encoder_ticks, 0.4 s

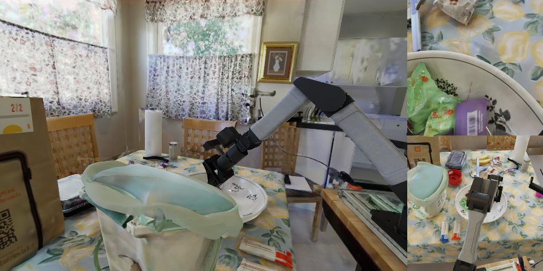R joints -30 135 86 1 -4 -2, 473 -257 43, 60 -26 -75, -43 -90 -3, 59. Camera 423 456 405, 14 -97 -22, -99 -16 5
1711,3588,3022,2055,2005,2024,59

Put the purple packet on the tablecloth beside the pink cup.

1693,3603,3025,2062,1945,2043,54
